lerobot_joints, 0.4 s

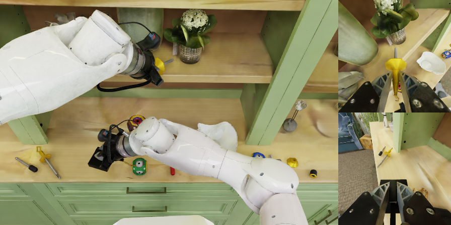R joints -24 -75 10 -79 60 40 12, 491 213 105, 25 70 -67, 94 -34 0, 14. L joints -52 -61 34 -89 -118 48 3, 576 25 419, 64 -29 -71, -66 -69 -30, 14. Camera 2 2 909, 65 -4 -76, -3 -100 2
{"right_j1.pos": -23.7, "right_j2.pos": -74.6, "right_j3.pos": 9.7, "right_j4.pos": -78.9, "right_j5.pos": 60.0, "right_j6.pos": 39.7, "right_j7.pos": 11.8, "right_grip.pos": 16, "left_j1.pos": -52.0, "left_j2.pos": -61.3, "left_j3.pos": 34.2, "left_j4.pos": -89.0, "left_j5.pos": -118.3, "left_j6.pos": 48.3, "left_j7.pos": 2.8, "left_grip.pos": 16}

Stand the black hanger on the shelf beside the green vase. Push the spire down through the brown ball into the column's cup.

{"right_j1.pos": -27.9, "right_j2.pos": -66.7, "right_j3.pos": 15.8, "right_j4.pos": -92.0, "right_j5.pos": 64.4, "right_j6.pos": 44.4, "right_j7.pos": 1.9, "right_grip.pos": 0, "left_j1.pos": -55.9, "left_j2.pos": -60.5, "left_j3.pos": 38.2, "left_j4.pos": -90.8, "left_j5.pos": -101.2, "left_j6.pos": 45.2, "left_j7.pos": -13.2, "left_grip.pos": 0}
